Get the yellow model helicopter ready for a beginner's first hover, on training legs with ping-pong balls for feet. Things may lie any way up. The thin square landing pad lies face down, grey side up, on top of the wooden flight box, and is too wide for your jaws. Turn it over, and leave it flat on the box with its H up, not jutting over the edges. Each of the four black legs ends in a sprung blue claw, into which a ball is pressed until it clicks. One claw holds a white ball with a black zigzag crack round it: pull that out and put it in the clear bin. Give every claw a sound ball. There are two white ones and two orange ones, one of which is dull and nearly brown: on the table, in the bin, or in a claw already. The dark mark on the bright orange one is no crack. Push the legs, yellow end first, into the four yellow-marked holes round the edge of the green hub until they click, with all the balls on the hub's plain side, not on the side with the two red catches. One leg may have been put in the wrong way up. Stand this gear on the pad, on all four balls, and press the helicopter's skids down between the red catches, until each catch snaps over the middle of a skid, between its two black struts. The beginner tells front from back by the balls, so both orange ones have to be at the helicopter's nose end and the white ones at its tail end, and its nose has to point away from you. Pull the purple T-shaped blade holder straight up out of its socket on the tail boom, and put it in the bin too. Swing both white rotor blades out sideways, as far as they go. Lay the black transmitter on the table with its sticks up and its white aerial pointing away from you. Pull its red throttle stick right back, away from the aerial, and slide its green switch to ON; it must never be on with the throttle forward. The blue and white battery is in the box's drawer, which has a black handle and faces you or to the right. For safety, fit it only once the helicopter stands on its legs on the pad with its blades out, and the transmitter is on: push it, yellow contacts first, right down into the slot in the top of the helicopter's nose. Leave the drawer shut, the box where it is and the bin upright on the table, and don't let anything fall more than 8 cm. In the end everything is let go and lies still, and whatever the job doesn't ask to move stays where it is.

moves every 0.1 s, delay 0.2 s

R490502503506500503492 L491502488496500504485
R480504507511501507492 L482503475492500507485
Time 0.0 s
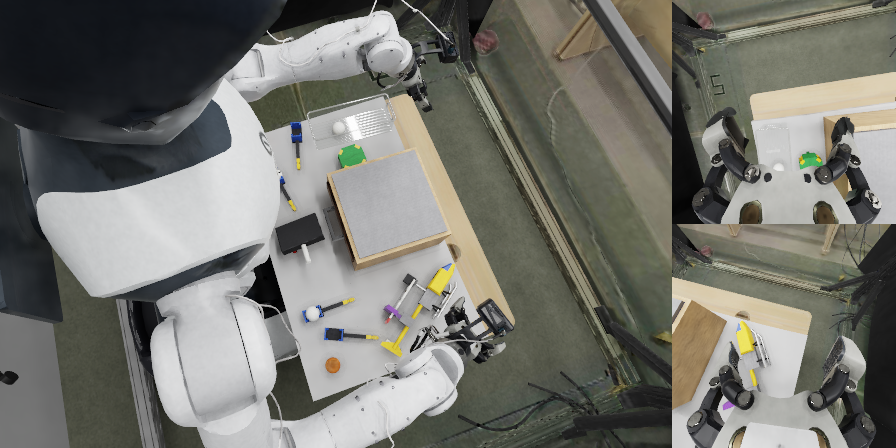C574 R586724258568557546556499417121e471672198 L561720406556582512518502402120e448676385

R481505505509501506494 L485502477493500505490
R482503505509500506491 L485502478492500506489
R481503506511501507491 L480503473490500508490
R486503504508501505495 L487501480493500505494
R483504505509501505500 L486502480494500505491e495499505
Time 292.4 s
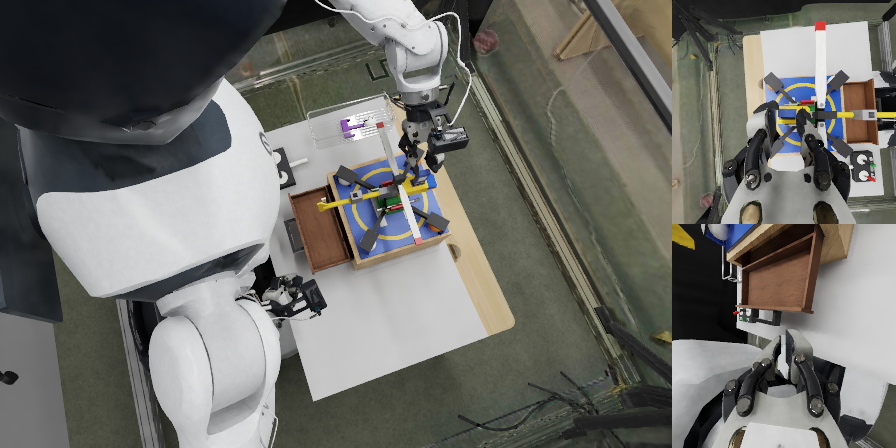C574 R476736285531560574533566432005e468647178 L550693334519571433403502475024e474617412

R498507499501501506500
R498507499501501506500
R498507498500502506500
R499506499500502505500
R500503500
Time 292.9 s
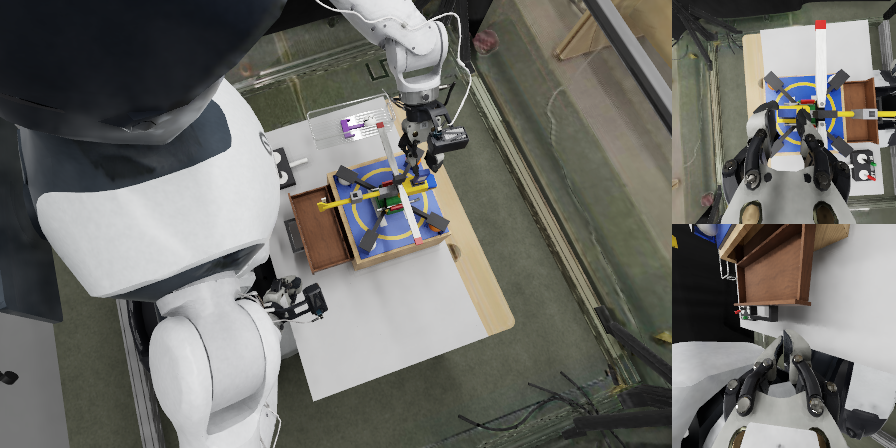C574 R474739284526562574524570433000e468647178 L550693335519571433403502475024e475616412

R501502500
hold
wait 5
L500503501500499500490
L499506502499499500490
L498507502
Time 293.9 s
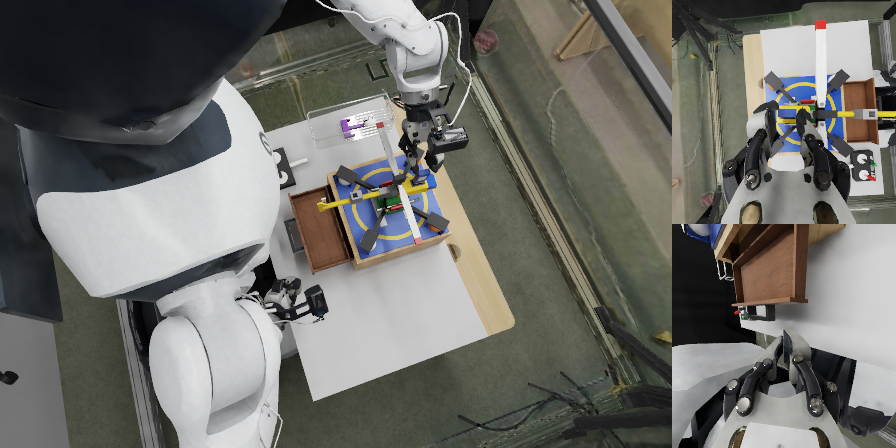C574 R474740284526562574521571433000e468648178 L551693335520571433403502474024e475616412

L498508503
L499506502
L499507502
L500508502
L499509501
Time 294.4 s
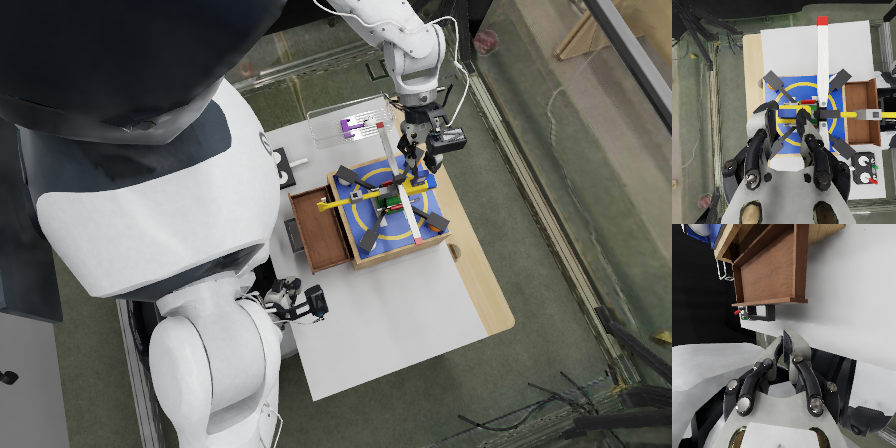C574 R474740284526562574521571433000e468648178 L550695335520570432403502474024e475617412

L499509500
L499507501
L499507501
L499509501
L499508501
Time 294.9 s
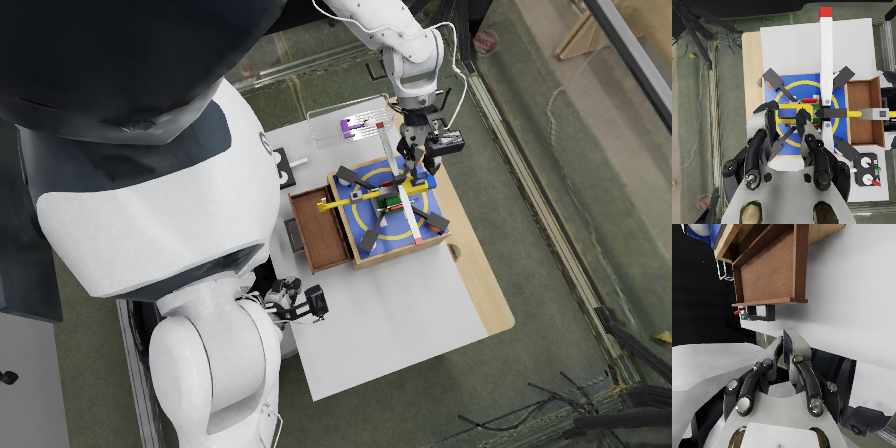C574 R474740284526562574521571433000e468648178 L550698335520570432403502474024e475619411

L499508501
L500508500
L499508500
L499505501
L499503501
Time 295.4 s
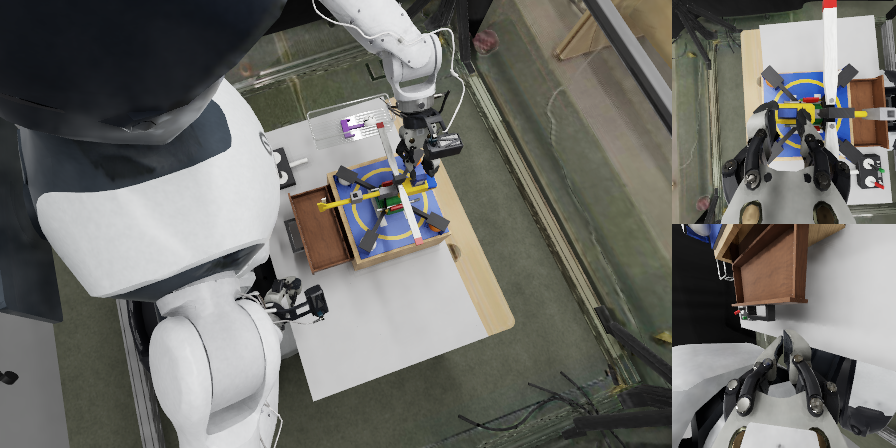C574 R474740284526562574521571433000e468648178 L550701335520571432403502474024e475620411

L499502501
L499502501
L499502501
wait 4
L500501501
L500502501
L500502500
L500503500
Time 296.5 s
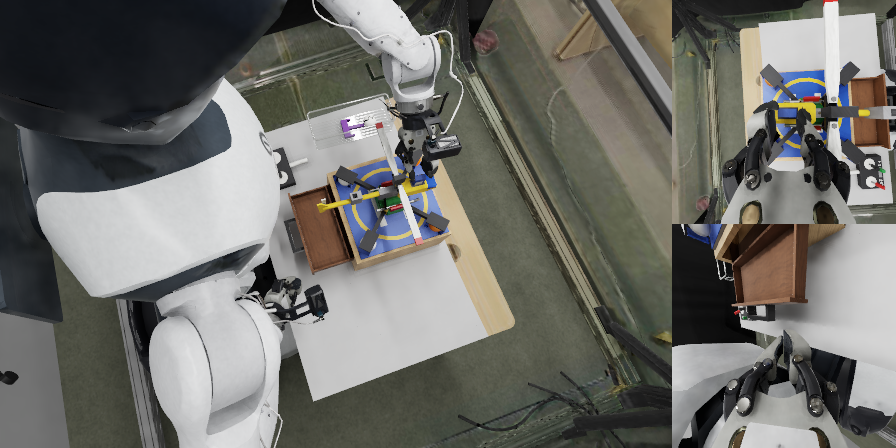C574 R474740284526562574521571433000e468648178 L550702335520571432403502474024e475621411

L500503499
L500503499
L499504499
L499504500
L500500500
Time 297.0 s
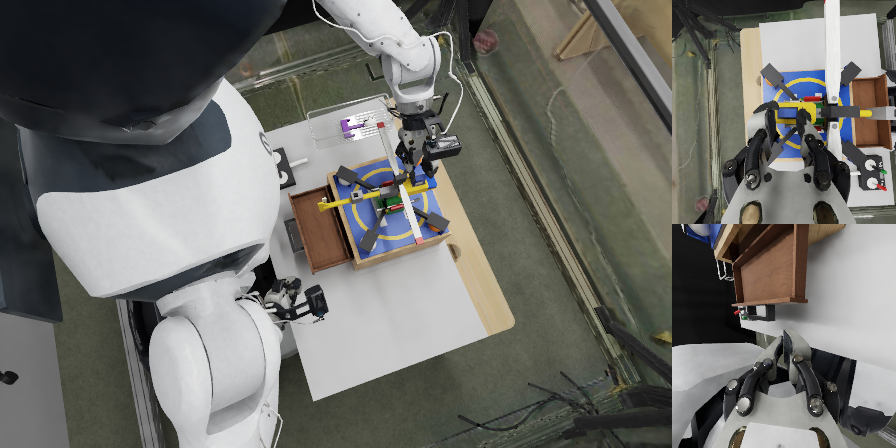C574 R474740284526562574521571433000e468648178 L550703335520570432403502474024e475621411

hold
hold
hold
hold
hold
hold
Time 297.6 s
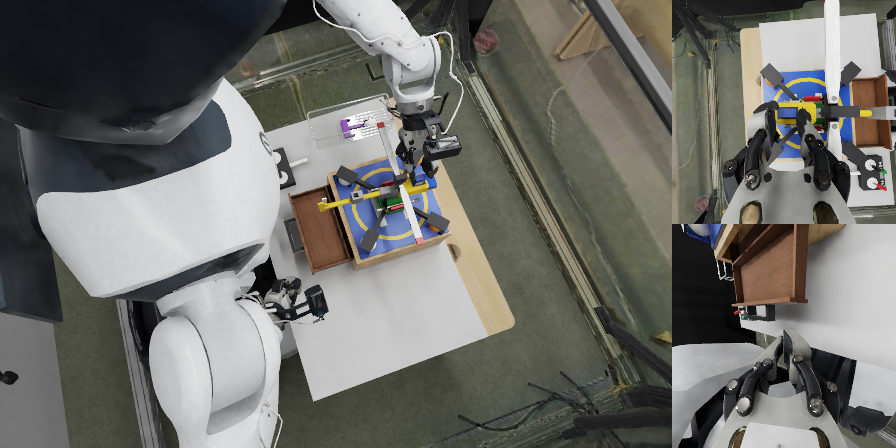C574 R474740284526562574521571433000e468648178 L550703335520571432403502474024e476621411

L500500500499500500514
L500500500499500500509
L500501500500500500506
hold
hold
hold
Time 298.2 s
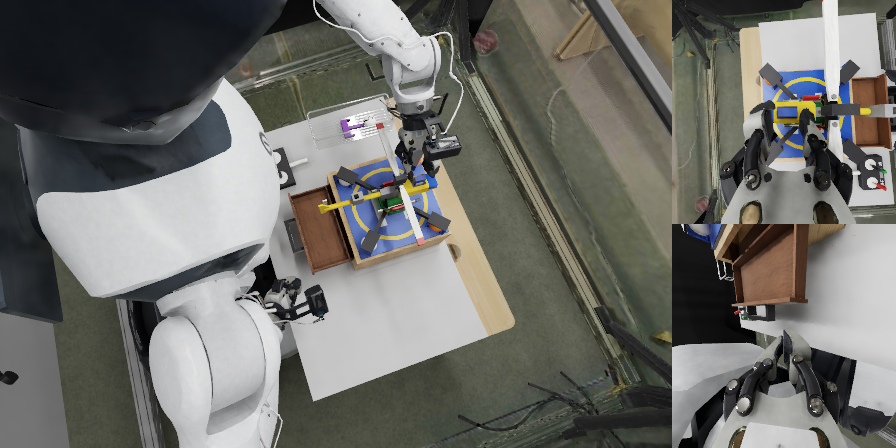C574 R474740284526562574521571433000e467649179 L550703335519571432403502474033e475621411

R503508510 L499491506
R506517519 L498482512
R513515520 L500473520
R518511517 L501470522
R514506511 L502478516
R518502508 L502478516
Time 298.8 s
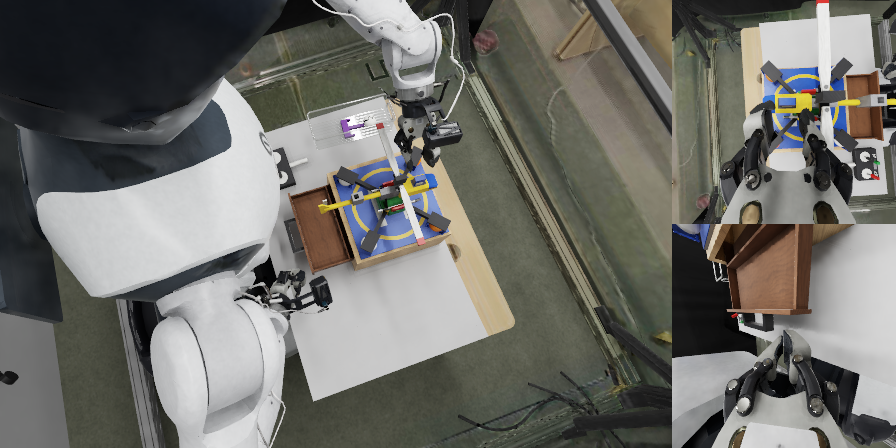C574 R478746292525563574521571433000e465655182 L549695342519571432403501474033e472617414

R523501507 L499473519
R522499506 L502478517
R523499506 L502489507
R527500508 L500497500
R532499509 L500498500
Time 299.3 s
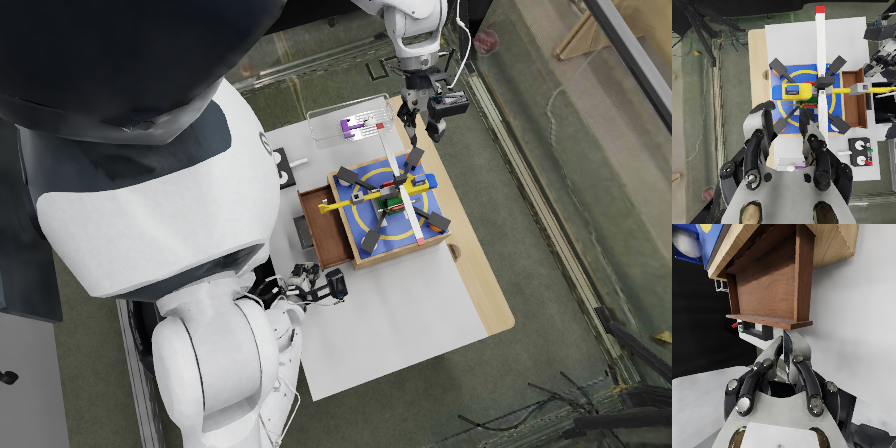C574 R486747295525563574521571433000e467659185 L550686349519571432403502474033e468612417

R527499507 L500498500
R521499506 L500498500e501492499
R513499503 L501498500e501491499
R511499503
R510500503
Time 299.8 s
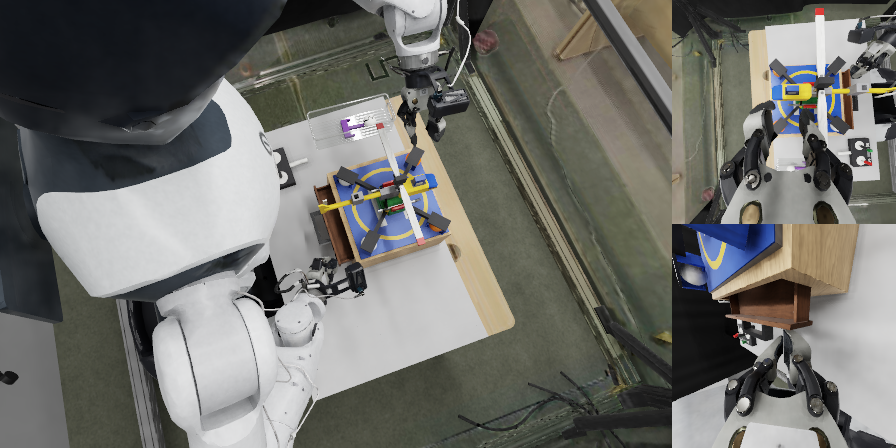C574 R498746299525562574521571433000e469662187 L550686349519571432403502474033e468611417

R511500503
R509500502
R509500502
R509500502 Le502492498
R509500502 Le502491498
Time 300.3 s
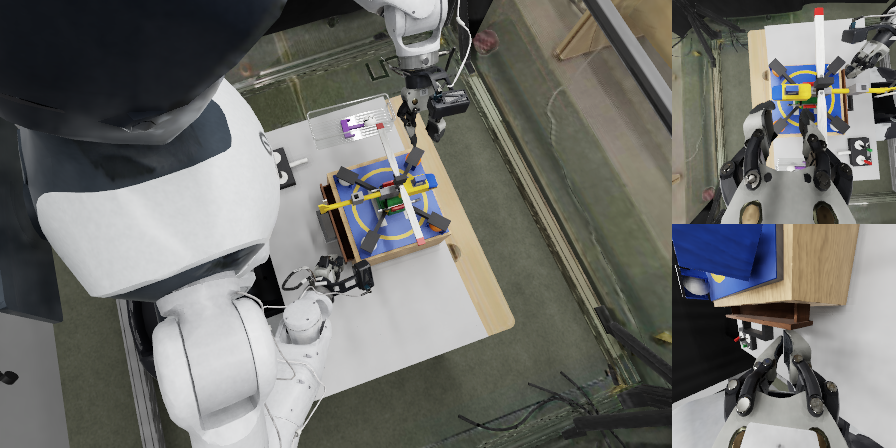C574 R501746300525563574521571433000e470663188 L549686349519570432403501474033e469610417

R507500501
R504500500
R502500500
hold
hold
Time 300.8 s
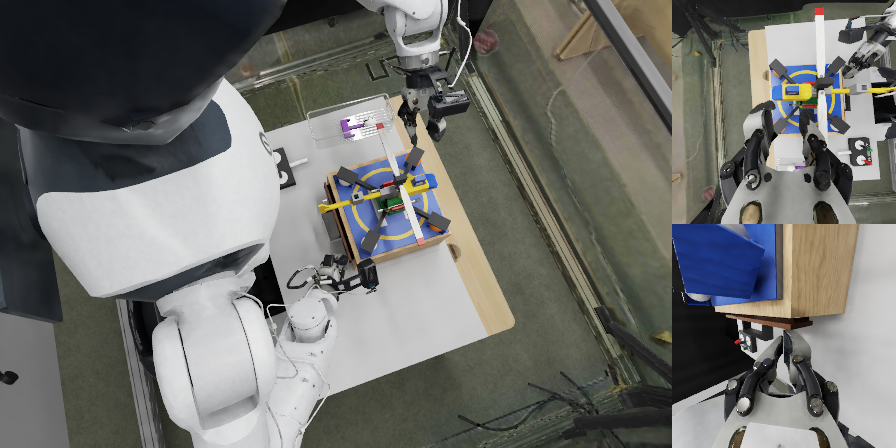C574 R503746301525562574521571433000e471664189 L550686349519571432403502474033e469609416

R502500500
R503500501
R504500501
R504500501
R503500501
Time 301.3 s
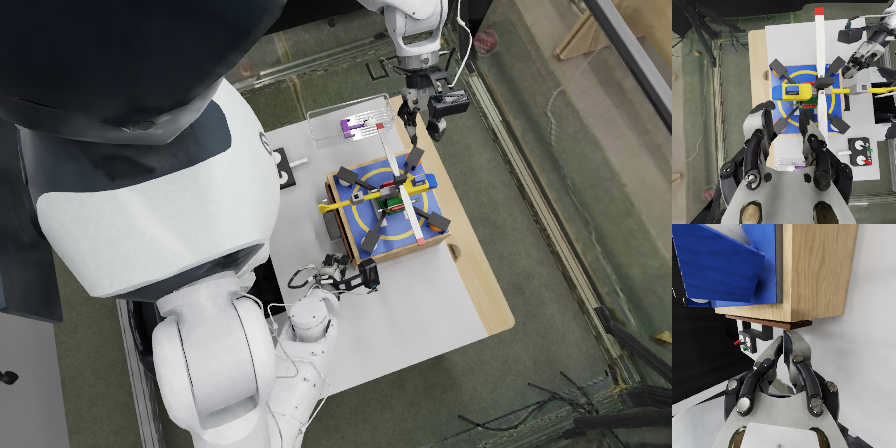C574 R504746301526563574521571433000e471664189 L550686349519570432403502474033e470608416

R503500501
R503500501
R503499501
R504499501
R506499501
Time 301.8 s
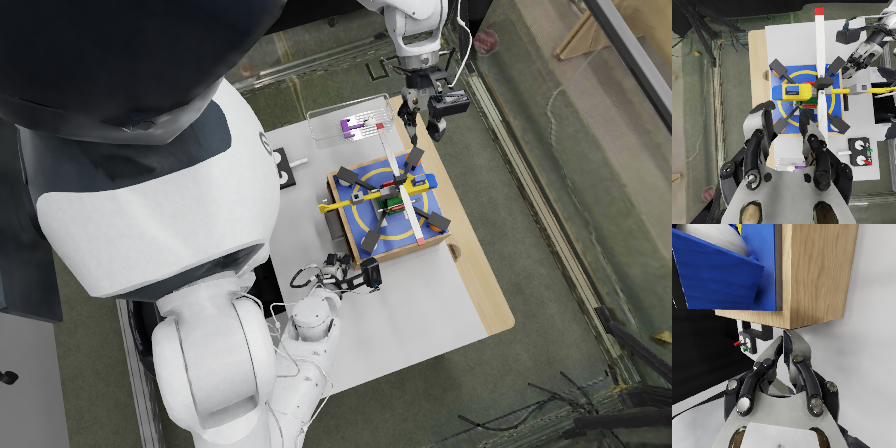C574 R505747301525563574521571433000e472664190 L550686349519570432403502474033e470608416

R507499501
R500500500500500500500
hold
hold
hold
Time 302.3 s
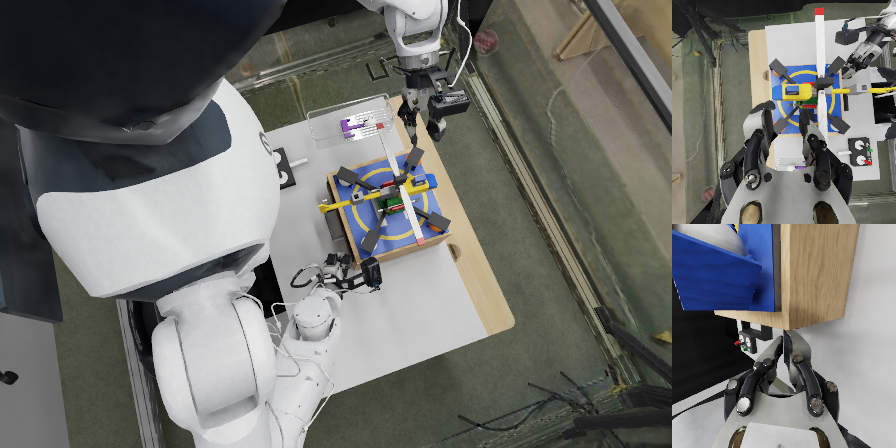C574 R505747301524563574521571433000e472662188 L550686349519570432403502474033e470608416

R494495492500500499514
R488490484501501498507
R487486474500500500524
R491483468499499501519
R496480466500499500537
R494480467500499501526
R494490480499499501515
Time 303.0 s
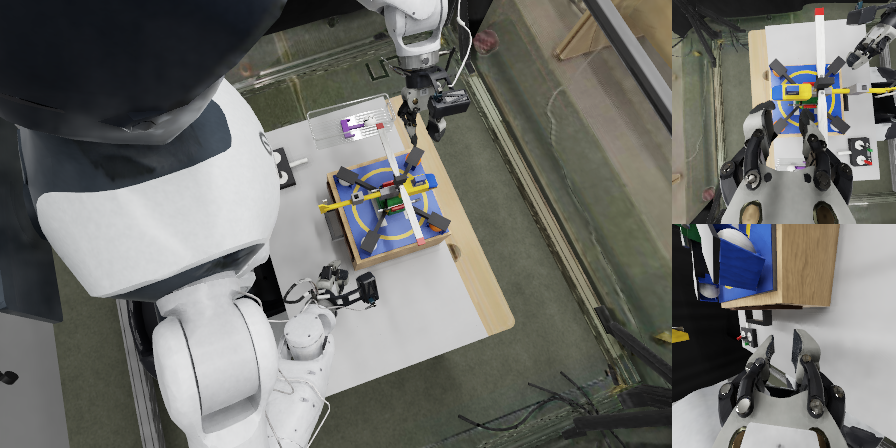C574 R503738289527561574522571433035e474652182 L550686349519570432403502474033e470608416

R495497493
R497499500
R498500500
R498500500
R498500500
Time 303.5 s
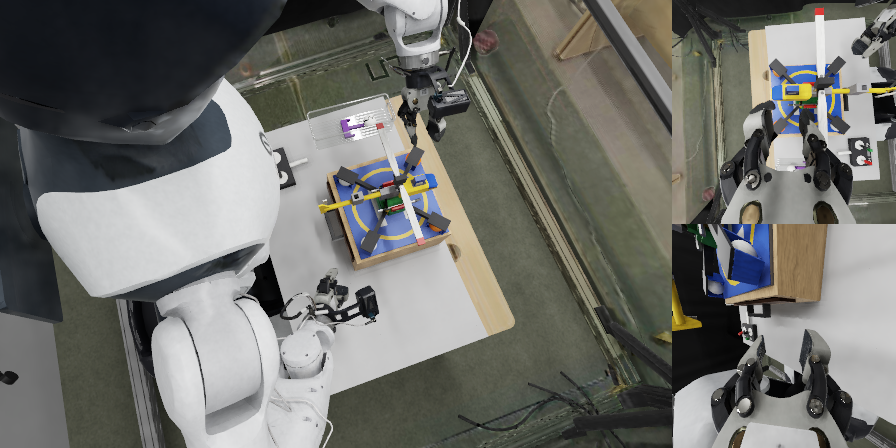C574 R502736284526562574522571433050e478644178 L550686349519570432403502474033e470608416

R498500500
hold
hold
hold
hold
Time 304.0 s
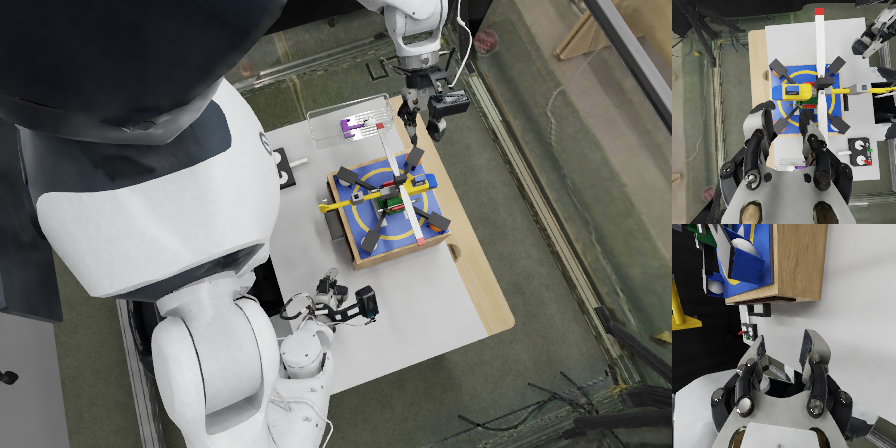C574 R502736284526562574522571433050e478643178 L550686349519570432403502474033e470608416

hold
hold
hold
hold
hold
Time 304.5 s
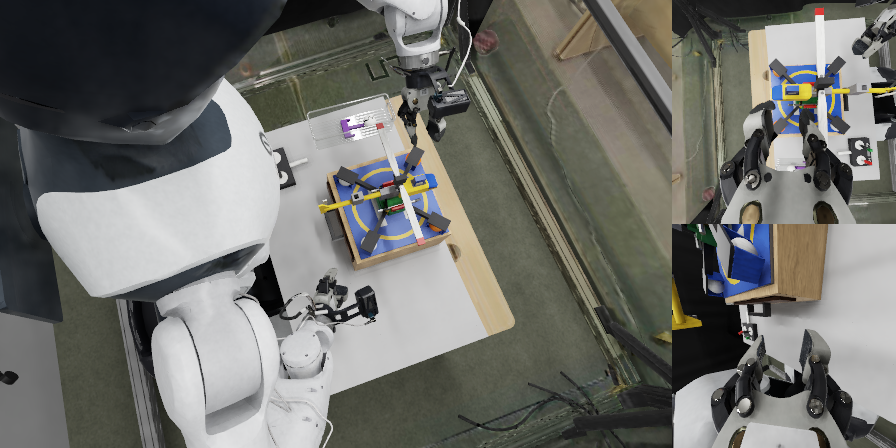C574 R502736284526562574522571433050e478643178 L550686349519570432403502474033e470608416

done
